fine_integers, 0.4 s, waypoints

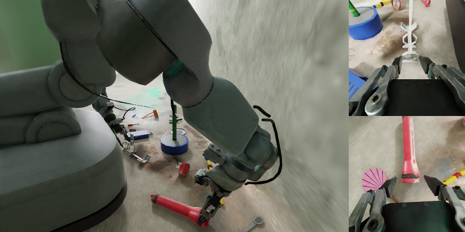R 210 -423 49, -18 30 -94, 87 49 -1, 75. L 138 167 40, 20 -74 -64, -97 -26 0, 44. Camera -104 -749 558, 49 79 -36, 85 -52 0
20994,-42262,4913,-14233,-24385,-2445,7494,13788,16747,3973,19523,-14949,9100,4373

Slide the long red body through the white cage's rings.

20939,-41943,2994,-14240,-24384,-2479,7586,13768,16741,3975,19533,-14946,9101,0
